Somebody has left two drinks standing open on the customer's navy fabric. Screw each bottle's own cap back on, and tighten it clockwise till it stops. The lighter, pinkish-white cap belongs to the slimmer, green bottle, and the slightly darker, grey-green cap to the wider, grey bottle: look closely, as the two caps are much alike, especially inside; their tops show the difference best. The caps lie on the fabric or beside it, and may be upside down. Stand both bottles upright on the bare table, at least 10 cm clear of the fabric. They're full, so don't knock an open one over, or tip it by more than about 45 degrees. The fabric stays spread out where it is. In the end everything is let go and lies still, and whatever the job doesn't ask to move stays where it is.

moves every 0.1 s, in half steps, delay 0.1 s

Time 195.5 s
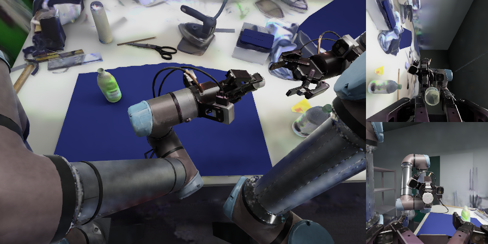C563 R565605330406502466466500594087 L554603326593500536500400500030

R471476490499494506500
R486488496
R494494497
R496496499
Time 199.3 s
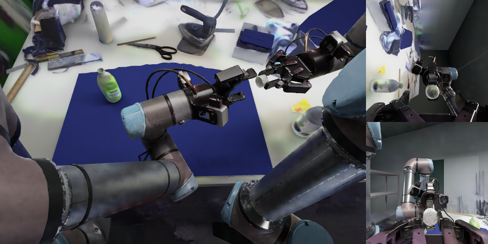C563 R556601326407501464464500593030 L550603324593500536500400500087

R512484504 L490480497
R510482503 L494478497
R506486503 L496482498
R504490501 L498488500
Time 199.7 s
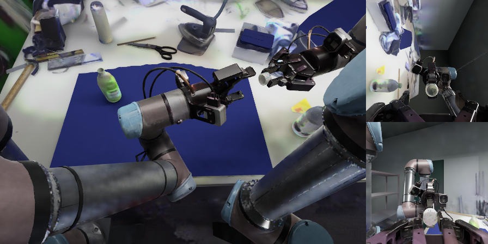C563 R558599326407501464464500593030 L549600324593500536500400500087

R502494500 L498492500
L500496500
hold
hold
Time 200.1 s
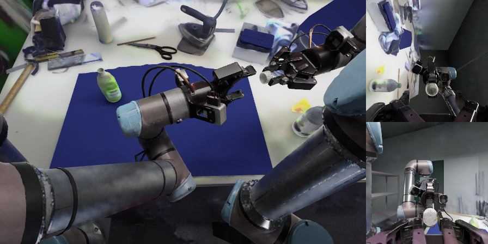C563 R558598327407500464464500593030 L549600324593500536500400500087

hold
L497504506500496502500
L489522525497490508500
L473552551493478519500
L452590578490466533500
L422628607488454549500
L387662627488442565500
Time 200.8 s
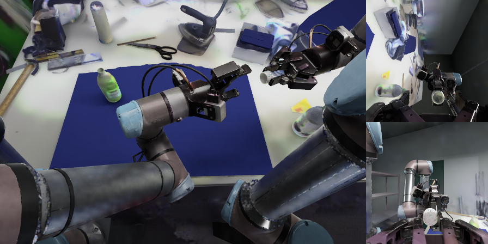C563 R558598327407500464464500593030 L546607331589510545509400504087

L343690637488432579500
L367654606492446565500
L330662601492442576500
L293666592493440586500
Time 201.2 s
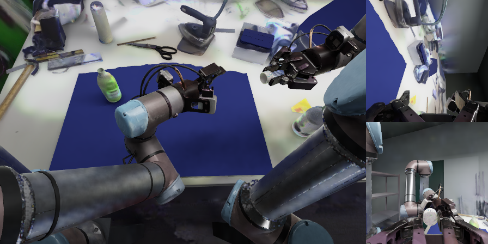C563 R558598327407500464464500593030 L530627346568536564535407514087

L326632568495452570500
L284636563495450582500
L252630549498448595500
L296600534498460576500
